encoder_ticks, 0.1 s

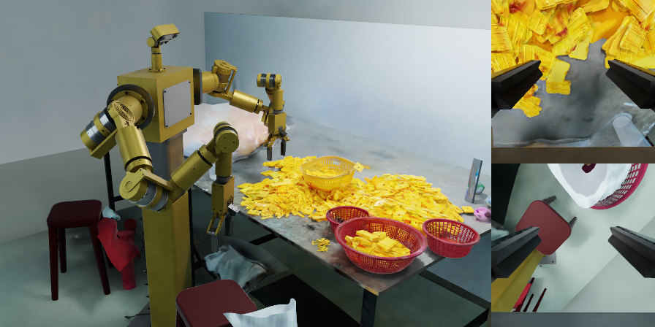R joints -49 41 86 -99 58 136 29, 417 -462 117, -4 0 -100, -1 -100 0, 90. L joints 26 54 -43 -117 -82 124 -61, 343 393 116, 0 0 -100, -41 -91 0, 86. Camera 940 -1675 873, -32 88 -34, 94 34 0
1495,2510,3022,924,2707,3592,2382,90,2342,2658,1557,720,1120,3458,1356,86

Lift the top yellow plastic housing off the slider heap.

1495,2510,3022,924,2707,3592,2382,90,2335,2682,1571,726,1123,3457,1378,80
